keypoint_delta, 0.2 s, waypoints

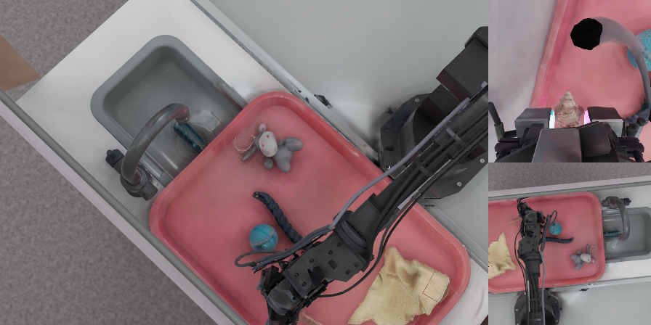R 54 778 -27, -6 98 -20, 40 21 89, 28. Camera 909, 0 98 21, 100 0 0

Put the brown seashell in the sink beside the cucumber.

R492476541502503510498499497
